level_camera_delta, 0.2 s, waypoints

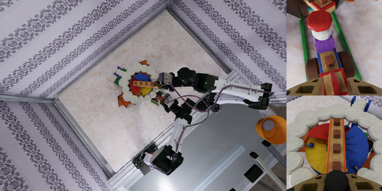R 77 703 147, -86 51 4, 4 0 100, 17. L 126 855 68, -57 59 58, 71 0 70, 23. Camera 950, -1 99 11, 100 1 0

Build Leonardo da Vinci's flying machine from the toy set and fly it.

R499498523500506500483 L500500500500500500499
